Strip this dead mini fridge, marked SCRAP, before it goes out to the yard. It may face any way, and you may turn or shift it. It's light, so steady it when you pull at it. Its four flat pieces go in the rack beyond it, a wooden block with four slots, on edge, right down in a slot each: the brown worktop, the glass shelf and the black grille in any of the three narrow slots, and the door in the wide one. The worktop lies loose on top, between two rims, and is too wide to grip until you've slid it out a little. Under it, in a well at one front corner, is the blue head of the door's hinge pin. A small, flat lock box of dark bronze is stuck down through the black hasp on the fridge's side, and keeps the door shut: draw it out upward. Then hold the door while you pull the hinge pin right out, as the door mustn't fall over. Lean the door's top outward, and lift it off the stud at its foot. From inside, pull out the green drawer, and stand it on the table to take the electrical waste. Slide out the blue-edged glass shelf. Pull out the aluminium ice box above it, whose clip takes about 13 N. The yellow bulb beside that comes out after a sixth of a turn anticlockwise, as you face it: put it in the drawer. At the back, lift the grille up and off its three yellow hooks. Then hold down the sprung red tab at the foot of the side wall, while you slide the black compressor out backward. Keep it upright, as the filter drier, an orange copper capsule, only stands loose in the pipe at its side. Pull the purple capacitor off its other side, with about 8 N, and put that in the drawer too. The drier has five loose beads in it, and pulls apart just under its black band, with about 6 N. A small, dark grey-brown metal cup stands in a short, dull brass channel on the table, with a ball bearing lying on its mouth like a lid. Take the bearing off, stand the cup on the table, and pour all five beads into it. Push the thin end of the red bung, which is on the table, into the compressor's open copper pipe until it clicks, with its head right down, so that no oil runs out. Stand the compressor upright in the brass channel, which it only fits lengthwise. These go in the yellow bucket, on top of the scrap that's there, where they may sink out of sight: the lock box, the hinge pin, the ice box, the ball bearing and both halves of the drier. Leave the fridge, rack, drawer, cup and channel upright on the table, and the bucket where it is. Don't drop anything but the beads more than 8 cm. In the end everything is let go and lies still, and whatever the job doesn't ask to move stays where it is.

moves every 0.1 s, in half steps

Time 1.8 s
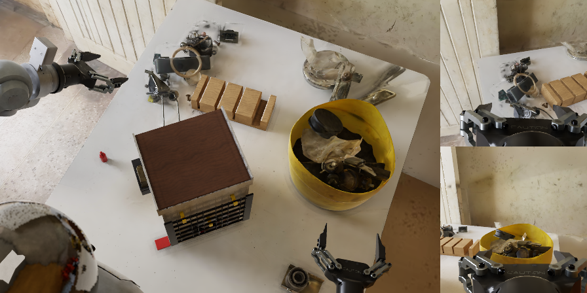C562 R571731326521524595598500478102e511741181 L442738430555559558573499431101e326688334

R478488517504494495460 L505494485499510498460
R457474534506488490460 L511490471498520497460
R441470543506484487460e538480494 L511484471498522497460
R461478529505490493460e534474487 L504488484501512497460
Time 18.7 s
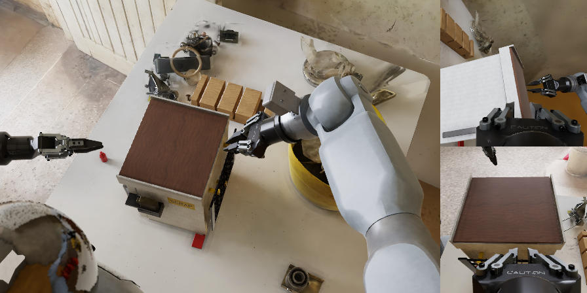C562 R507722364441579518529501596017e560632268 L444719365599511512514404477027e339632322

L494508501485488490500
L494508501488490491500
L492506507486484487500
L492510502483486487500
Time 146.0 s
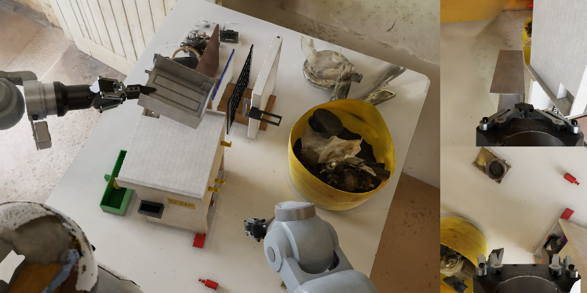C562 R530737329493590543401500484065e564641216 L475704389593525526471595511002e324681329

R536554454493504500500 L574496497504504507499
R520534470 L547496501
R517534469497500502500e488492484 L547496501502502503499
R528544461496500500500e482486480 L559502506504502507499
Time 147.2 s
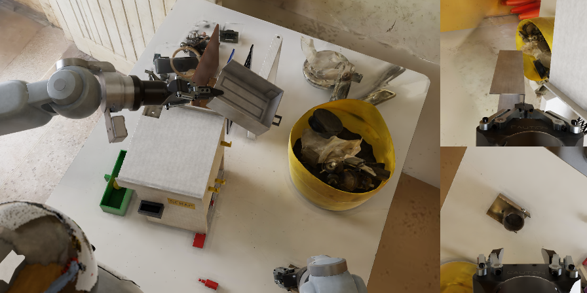C562 R546761309494593537401500484065e557635210 L510707389590537523459589518002e353700363

R543552443490504499500 L572510501504502507499
R530534464495504499500 L546506504
R512514481 L547508501501502506499
R504504495e495484515 L559512506502502508499
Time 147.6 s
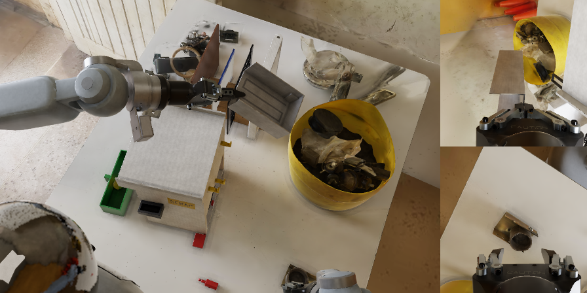C562 R550766303495594534401500486065e557633212 L521710389589540522455587521002e366703371

R504502495e493482516 L572512501502502508499
R502502496 L544510505
L546508504502500503499e553510516
L559514506504500507499e570510518
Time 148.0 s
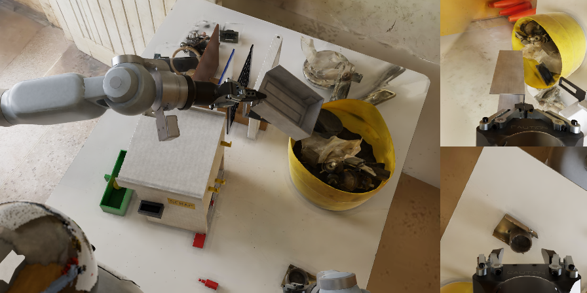C562 R550767303495594534401500486065e556631214 L532712389587544522452585523002e379704376

L571516499502502508499
L544508505
L544510505502500503499
L559516506504502507499
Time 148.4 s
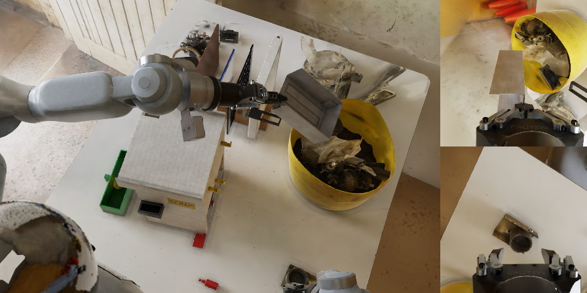C562 R550766303495594534401500486065e556631214 L543715389586547521449582525002e391704378

Re496490509 L571520499503502510499
Re496490509 L542510506
L543512503500500504499
L559516506501502506499
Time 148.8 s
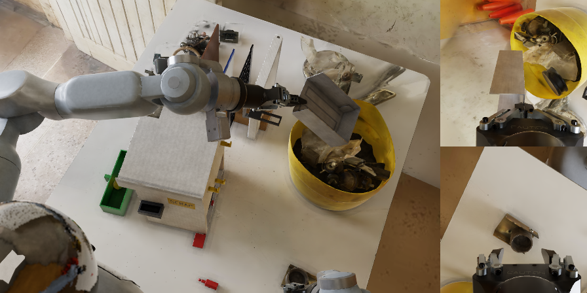C562 R550766303496594534401500486065e556630215 L555718389584550521445580526002e403703380

L572520501502502508499
L542512506503500505499
L541514504503500505499
L559516506504500507499
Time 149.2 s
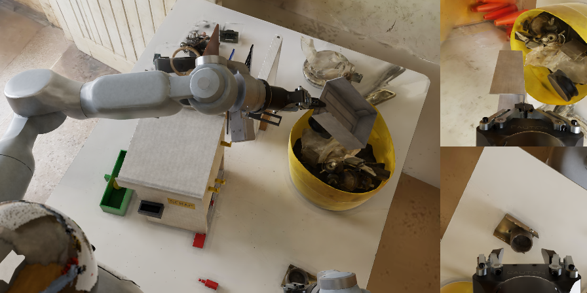C562 R550766303495594534401500486065e556630215 L566722389582554521443577528002e415702379

L571520499503502510499
L542514506503500505499
L517534509
L507558505
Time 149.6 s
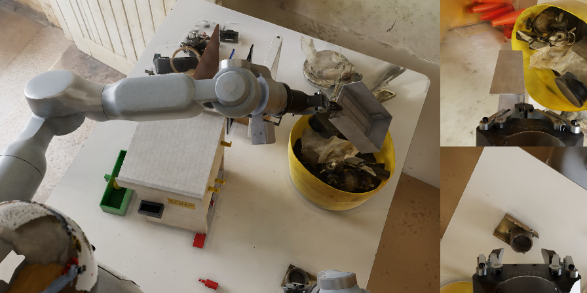C562 R550766303495594534401500486065e556630215 L573727390581555521441575530002e423702378

L503554498
L502542499
L503534501
L500546500
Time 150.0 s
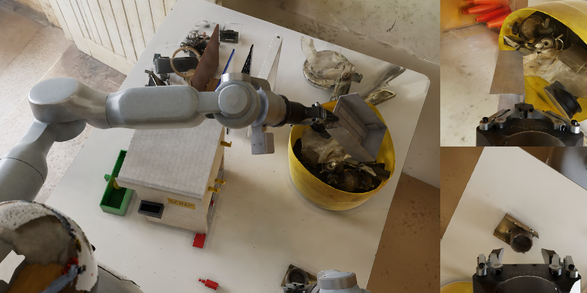C562 R550766303495594534401500486065e556630215 L574737389580556521441575530002e423706377

L501534502
L501516502e501494502
L500514500e501492502
L499512503
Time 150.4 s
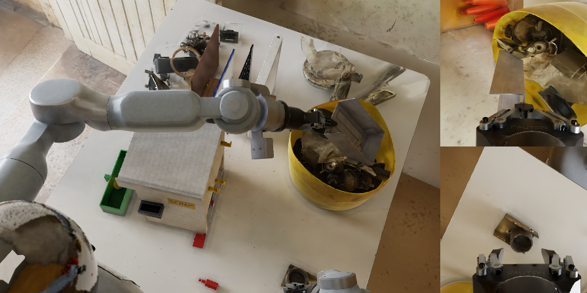C562 R550766303495594534401500486065e556630215 L574741389581556521441575530002e423707377

L499514503
L499516503
L499516503
L499516503
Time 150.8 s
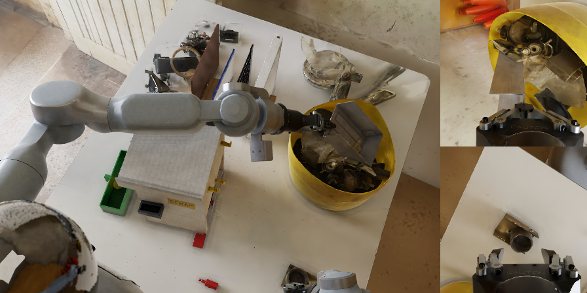C562 R550766303495594534401500486065e556630215 L574744389580556521441575530002e423708376

L499514503
L499506503501500502529
L501502502501500502529
L501500502500500500522
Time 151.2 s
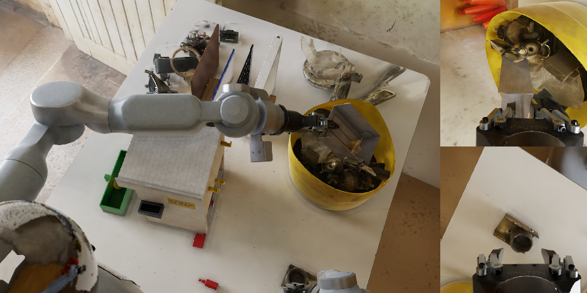C562 R550766303495594534401500486065e556630215 L574745389580556521441575530027e423708376

L500502500500500500506
hold
hold
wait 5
L481488495
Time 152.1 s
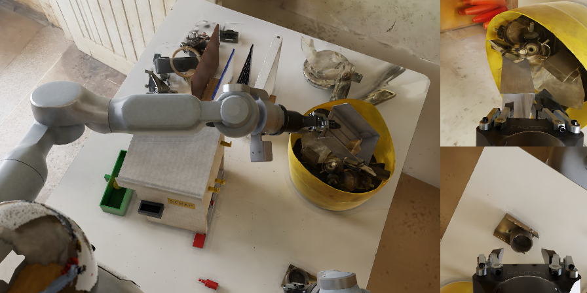C562 R550766303495594534401500486065e556630215 L573745389580556521440574530030e422708377

L460472491
L461446488
L470428487
L482440489
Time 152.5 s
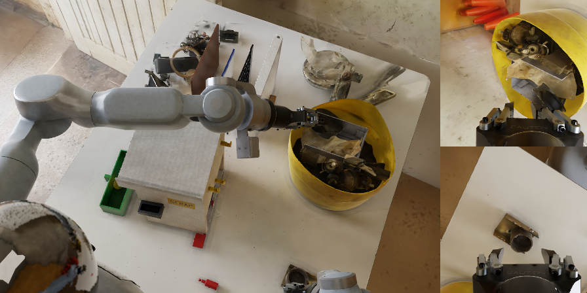C562 R550766303495594534401500486065e557631216 L566736388580556521440574530030e416705378

R499524510 L488444495
R498550520 L490436494
R493564520 L489418497
R495540512 L494448497
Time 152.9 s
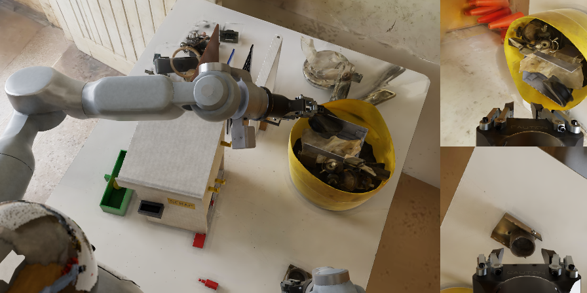C562 R550775306496594534401500486065e564639219 L563724387580556521440575530030e414699380

R494534510 L475484484507506512471
R498542517 L453506469512514525471
R497530506499500503460e519524521 L453510458516516523481
R498510501501500502460e502498512 L458528455516514523500
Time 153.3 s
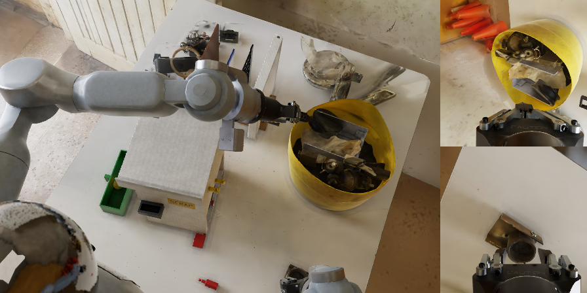C562 R549781309495594534401499486052e569645222 L555726381572566520433562541000e413694381

R502502499500500500460 L470528460510512517500
R501504495497500499460 L477522460509512516500
R500502496499500498460 L472534451511512519500
R500502496500500500460 L475534445511512519500
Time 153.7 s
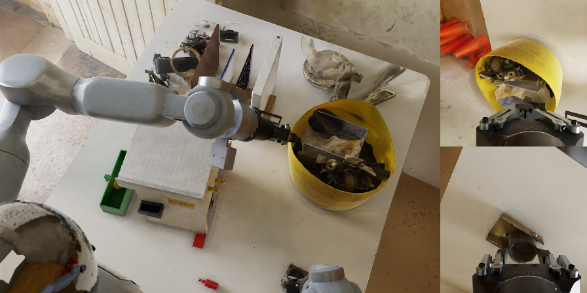C562 R550781309495594534401500486050e568643223 L549733372564574520429549550000e414691381

R500480496 L479536443510512517500
R500458496 L481536442510512517500
R502446499 L480540440510512517500
R501468497 L489520460506508510500
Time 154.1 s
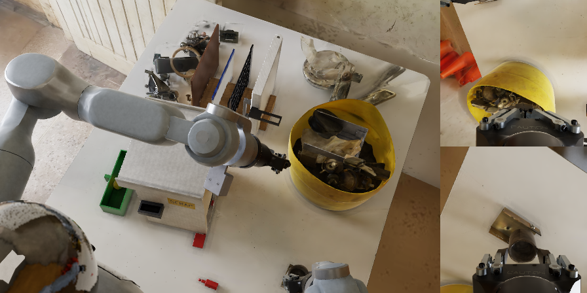C562 R550773309495594535401500486050e564638221 L544741361556580520428537558000e419689380

R505486520 L490522462506506510500
R504494539e511498540 L485532453509508511500
R509488560e510494554 L483540438508510514500e534474495
R509494536 L489526460505506509500e523466496
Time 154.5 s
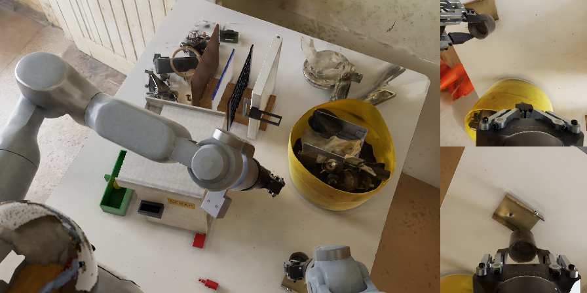C562 R550771316494594534401499486050e565637228 L541747352551584521428528563000e424687379

R509502541 L488522463507506508500
R508506555 L480534454507508512500
R511506567e508496578 L480540440508510514500
R508504542e499490556 L488524463505506509500e527470491
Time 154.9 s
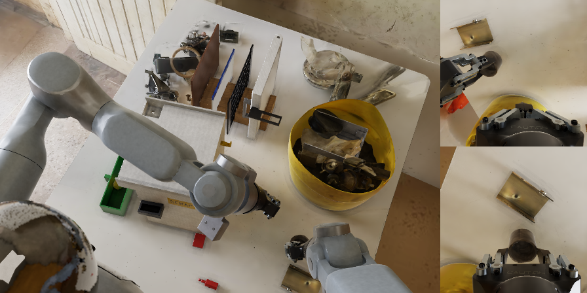C562 R552772326495594534401499486050e567637239 L538754343545586523429519568000e430685378

R508504542 L484526463504506507500e525464491
R508506555 L475532461507506508500
R512506569 L468544444507508512500
R510504545 L482526464504504507500e528480489
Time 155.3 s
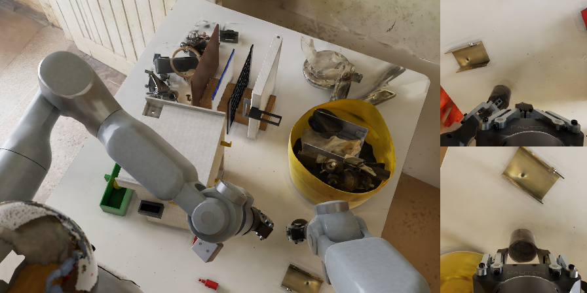C562 R553773337495594534401499486050e568637250 L533761335541588524431512571000e435681376

R505510534 L475526468504504507500e520474491
R505520536 L460530470505506509500
R506522543 L450540457504508511500
R506514527 L469524474504504507500
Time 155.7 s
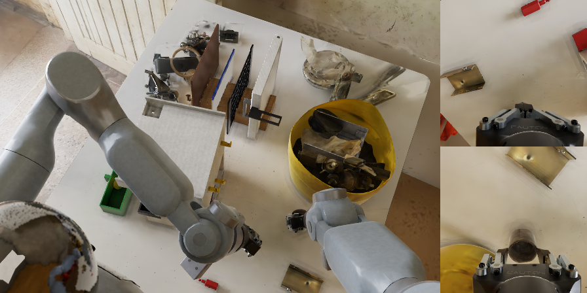C562 R554777343495594534401500486050e568639258 L526767329536590526432506573000e438678374

R503516510 L464520481503504505500e504478495
R501524502 L445522488503504505500e494472501
R501528502 L432526486503506505500
R501516502 L457516490
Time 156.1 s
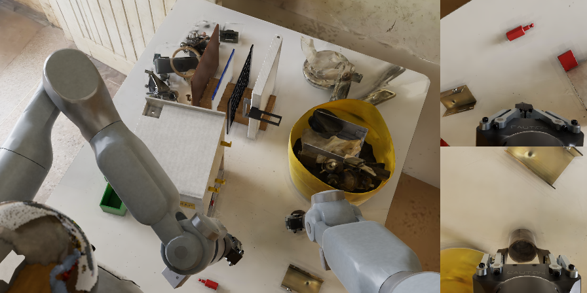C562 R554781344495594534401499486050e569642260 L515772327534590527434502575000e437676375

R501504502 L456510500501502502500
R501504497 L440508509502500503500e470476508
R501504497 L432510509e466472508
R502504496 L455504505
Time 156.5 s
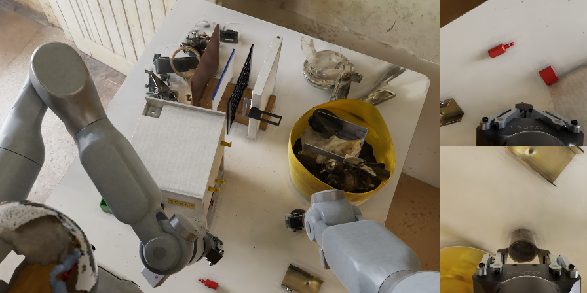C562 R554781345495594535401500486050e569642261 L504774328532591527434501575000e432673376

R502504496 L463502507
R502504496 L466498513
R502504496 L467500512
R502504496 L474500508e480478502
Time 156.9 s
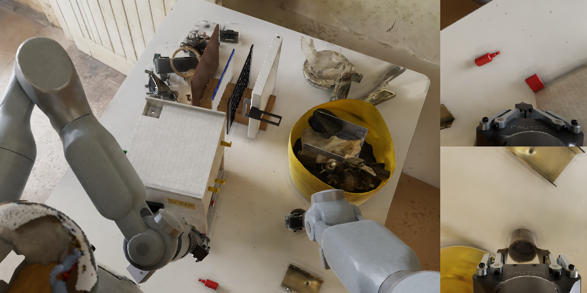C562 R554781345495594535401500486050e569642261 L498774330532591527434501575000e426671378

R502504496 L479498507500502500500e486474499
R501504495 L482498508
R501504495 L483500507
R502504496 L487500505
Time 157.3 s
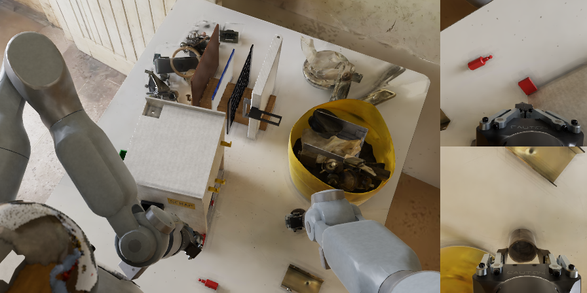C562 R554781345495594535401500486050e569642261 L494774331532591527435501576000e422668378

R502504496 L487498505
R501504495 L487498505
R501504495 L493498504e499486498
R501504495 L497500502e505488497
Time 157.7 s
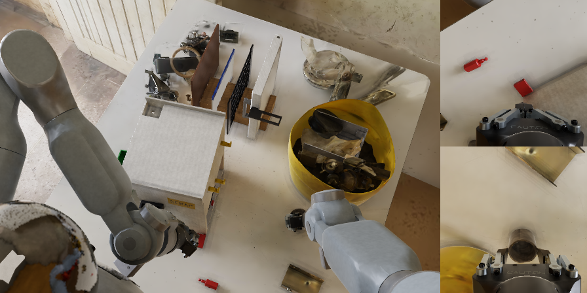C562 R554781345495594535401500486050e569642261 L492774332532591527435501576000e420667378

R501504495
R501504495
R501504497
R501504497
R500504496
R500502496
R500502496
R501504495
R501504495
R500504496
R500502496
R500502496
R501504497497500499517
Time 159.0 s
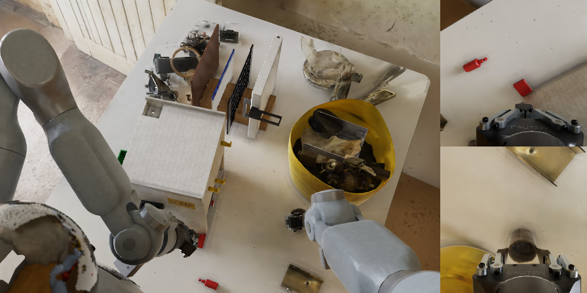C562 R554781345495594535401500486050e569642261 L492774332532591527435501576000e420666378

R501504495497500499517
R501502497500500500514
R501498502500500500505
hold
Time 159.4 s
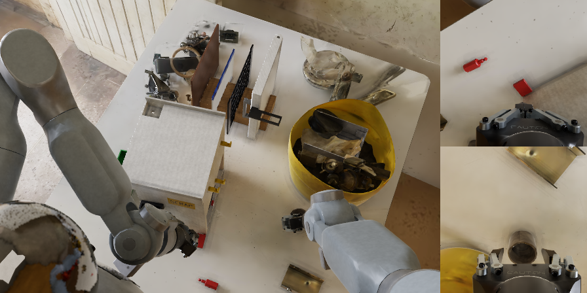C562 R554782344495594534401500486065e569642260 L492774332532591527435501576000e420666378

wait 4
R498470492501504502500
R497440483499506503500
R498434480499506503500
R483460494495518507508
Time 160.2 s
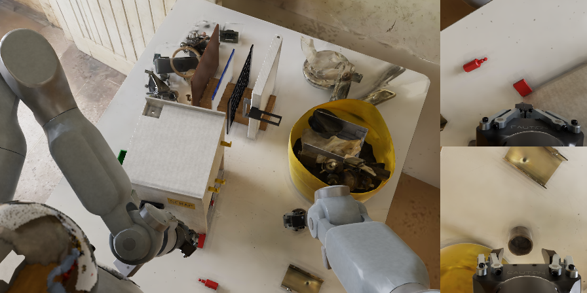C562 R553772342494594532400497492067e567637255 L492774332532591527435501576000e420666378

R470484503489528513508
R464490514488528516506e480480541
R470492517488528516500e476480543
R477494513488528516500 Le508494498
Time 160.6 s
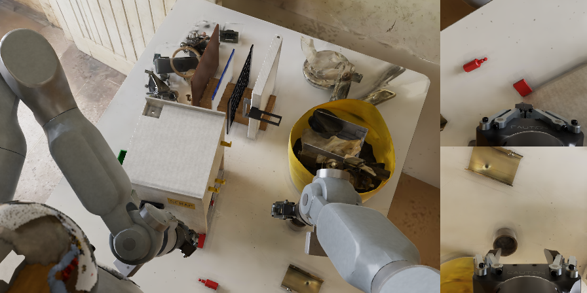C562 R546771343489596525402484515074e563634261 L492774332532591527435501576000e420666378

R475494512488530516500 Le508492498
R477494513489528518500
R476494514491526517500
R481494511489528518500e481488531
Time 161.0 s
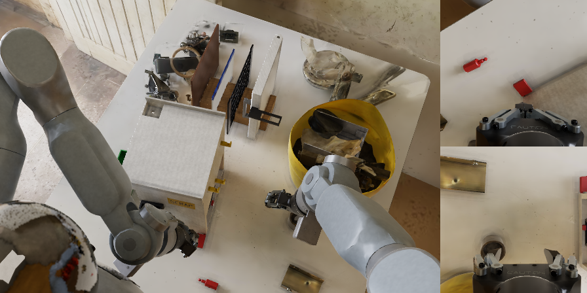C562 R540769345480596520411473538074e562633266 L492774332532591527435501576000e421665378

R476494511490528519500e481488531
R488498507489530518500
R488500502488528519500
R487498505489526520500
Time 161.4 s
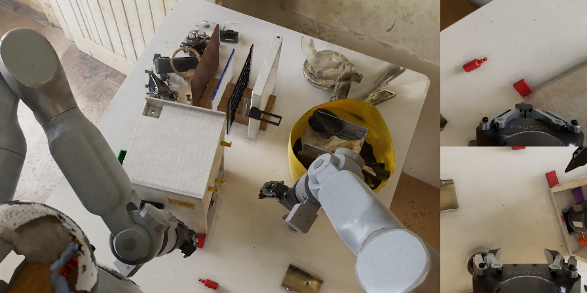C562 R534768347469593518426464557074e559632271 L492774332532591527435501576000e421665378

R487498505489528520500
R487500505487528521500
R486502503487526521500
R489502504490526522500e518524499
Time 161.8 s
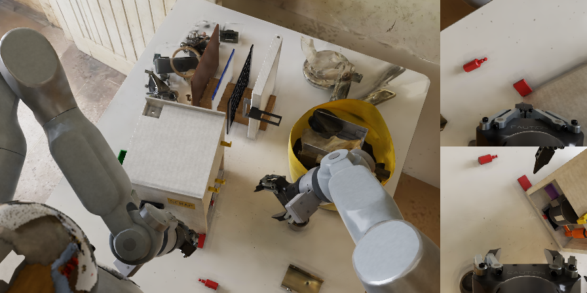C562 R530767348457589518446459574074e559634274 L492774332532591527435501576000e421665378

R488500502490526522500e526530492
R482498508489524525500
R479494512490524527500
R483498510489524525500e530540488
